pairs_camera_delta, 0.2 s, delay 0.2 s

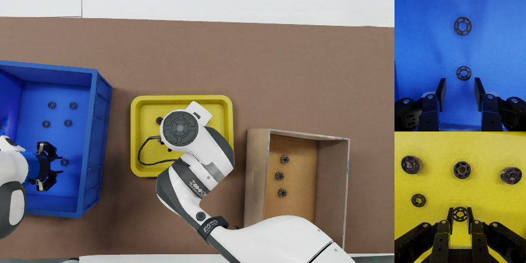R -45 25 820, -4 9 100, 99 -11 5, 24. L -433 104 790, -3 8 100, -3 -100 8, 40. Camera 862, 4 -8 -100

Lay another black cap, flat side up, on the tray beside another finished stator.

R: position x=+0 y=-1 z=+0 rotation rx=+0.1 ry=+0.2 rz=-0.1 grip=-24 | L: position x=-1 y=-6 z=+1 rotation rx=-0.1 ry=-0.6 rz=+0.3 grip=-1
